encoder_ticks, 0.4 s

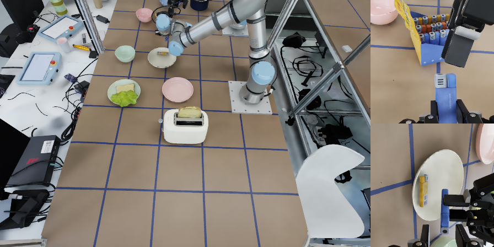R joints 87 -78 121 -151 -47 -171, 549 -87 174, 25 67 -70, -2 72 69, 33. L joints -99 -114 -105 -43 48 73, 554 -29 138, 0 -68 -74, -100 -7 6, 25. Camera 456 1138 999, -4 -49 -87, -100 -1 5
3038,1161,3424,334,1514,97,33,925,746,854,1564,2594,2878,25

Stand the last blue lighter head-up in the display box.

3040,1164,3424,325,1522,112,34,927,741,850,1578,2574,2931,0
